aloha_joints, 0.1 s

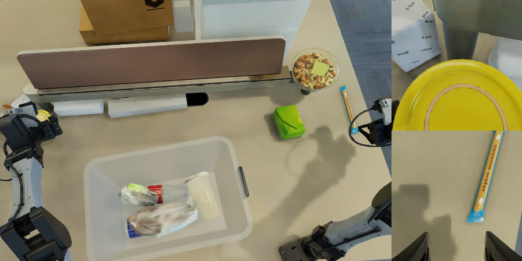R joints -61 104 80 -48 -30 -56, 269 -619 115, 56 1 -83, 0 -100 -1, 47. L joints 9 150 127 -16 8 7, 680 388 60, 78 -3 -62, -3 -100 0, 92. Camera 112 30 951, 37 -14 -92, -35 -94 0
[0.152, 2.614, 2.221, -0.288, 0.145, 0.114, 0.93, -1.062, 1.821, 1.395, -0.832, -0.520, -0.977, 0.48]

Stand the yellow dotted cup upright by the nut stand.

[0.139, 2.615, 2.261, -0.304, 0.144, 0.113, 0.92, -1.062, 1.821, 1.395, -0.832, -0.520, -0.977, 0.49]
